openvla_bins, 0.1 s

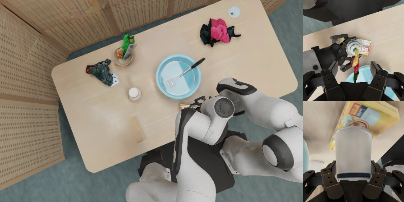R 242 62 1246, -77 31 56, 32 94 -7, 63. L 249 45 1066, 1 7 100, -100 9 0, 65. Camera 1329, -1 -7 -100

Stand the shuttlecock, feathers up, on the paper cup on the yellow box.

128 128 128 128 128 128 255 128 127 117 128 128 128 195
